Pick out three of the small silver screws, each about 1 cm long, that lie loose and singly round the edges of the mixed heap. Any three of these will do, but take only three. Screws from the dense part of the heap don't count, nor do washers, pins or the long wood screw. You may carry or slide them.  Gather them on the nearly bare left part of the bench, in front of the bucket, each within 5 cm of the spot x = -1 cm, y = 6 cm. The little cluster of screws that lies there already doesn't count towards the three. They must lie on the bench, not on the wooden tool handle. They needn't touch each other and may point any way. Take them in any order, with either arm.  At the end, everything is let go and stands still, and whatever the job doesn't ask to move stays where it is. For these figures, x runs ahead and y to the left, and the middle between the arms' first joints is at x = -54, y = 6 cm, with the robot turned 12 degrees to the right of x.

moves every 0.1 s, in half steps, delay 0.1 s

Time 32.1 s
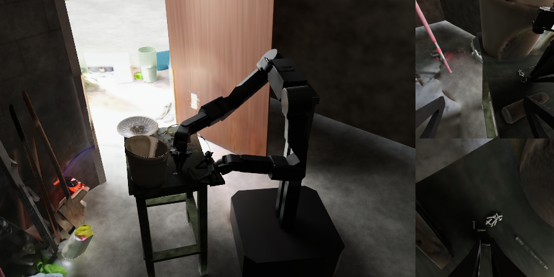C534 R461800621488590458404500528016e515746701 L484784592407537495493498600099e605780590

R505498488
R505498488
R505498488
R503498492
hold
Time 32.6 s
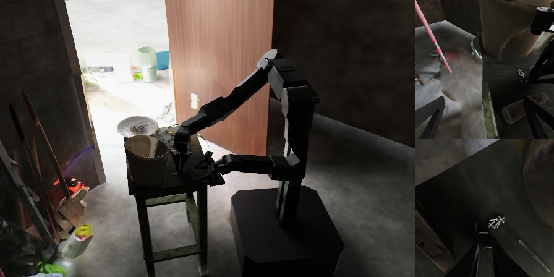C534 R462800620488590458404500527016e515746700 L484784592407537495493498600099e605780590

hold
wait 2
R499480506
R499458512
R500432522494500501519
R500422540494502503519
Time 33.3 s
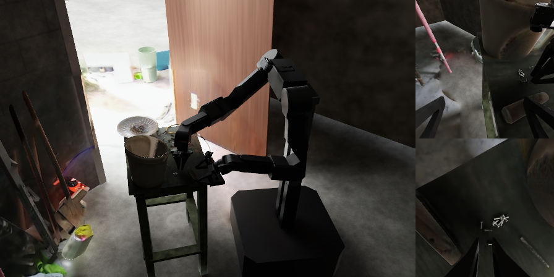C534 R464796620490591460403500525020e515746701 L484784592407537495493498600099e605780590

R498436560494504503511
R512458559494502501500
R519476548
R516482542e511508551
R507488529e503500536
